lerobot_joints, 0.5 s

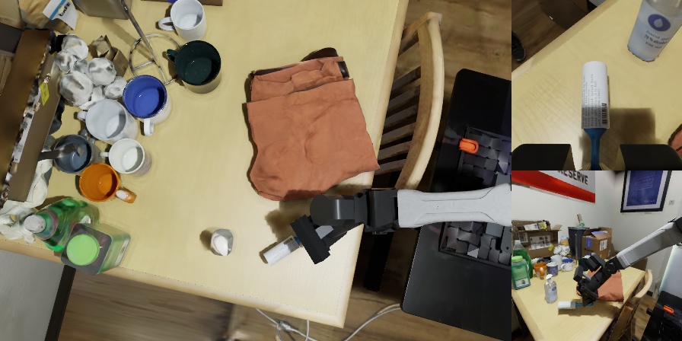R joints 15 118 77 -13 -19 -25, 449 163 50, 44 47 -77, 72 -69 -1, 8. Camera 577 186 1150, 3 -11 -99, -97 -25 0
{"j1.pos": 15.3, "j2.pos": 118.1, "j3.pos": 77.2, "j4.pos": -13.5, "j5.pos": -19.2, "j6.pos": -24.6, "grip.pos": 11}

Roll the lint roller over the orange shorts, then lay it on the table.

{"j1.pos": 16.8, "j2.pos": 121.1, "j3.pos": 74.9, "j4.pos": -8.4, "j5.pos": -17.3, "j6.pos": -22.2, "grip.pos": 0}
